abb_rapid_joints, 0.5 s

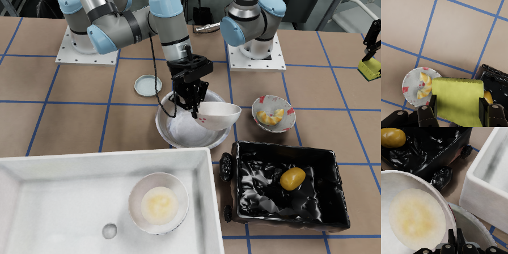R joints 122 -78 117 -165 -91 -5, 466 74 179, 48 29 -83, 58 -81 5, 6. L joints -56 -81 -94 -93 92 -75, 435 506 366, 0 0 -100, 94 35 0, 47. Camera 870 18 798, -50 6 -86, 1 100 6
T_ROB_R: MoveAbsJ [122.4,-77.7,117.1,-164.7,-91.1,-4.5], vmax, fine, tool0;
T_ROB_R: g_MoveTo 6.0;
T_ROB_L: MoveAbsJ [-56.3,-81.3,-93.9,-93.2,91.6,-75.4], vmax, fine, tool0;
T_ROB_L: g_MoveTo 46.9;

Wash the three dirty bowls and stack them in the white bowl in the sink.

T_ROB_R: MoveAbsJ [113.7,-81.3,119.1,-141.9,-77.0,26.9], vmax, fine, tool0;
T_ROB_R: g_MoveTo 0.1;
T_ROB_L: g_MoveTo 7.1;
